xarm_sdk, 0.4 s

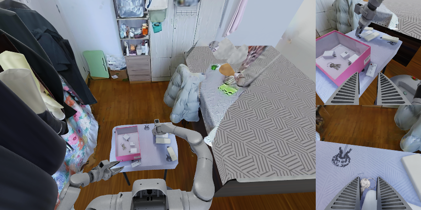R 693 -46 19, 50 10 -86, 20 -98 0, 39. L 315 229 162, 52 -56 -64, -73 -68 0, 45. Camera -120 -16 1281, 68 -4 -73, -4 -100 1
right.set_servo_cartesian([693.4, -45.6, 18.6, 179.8, -30.3, 11.6])
right.set_gripper_position(278)
left.set_servo_cartesian([315.0, 229.2, 162.0, 179.9, -49.9, -46.8])
left.set_gripper_position(321)

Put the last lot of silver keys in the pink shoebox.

right.set_servo_cartesian([693.9, -44.0, 21.7, 179.7, -30.4, 11.6])
right.set_gripper_position(189)
left.set_servo_cartesian([315.1, 229.2, 162.1, 180.1, -49.9, -47.0])
left.set_gripper_position(327)
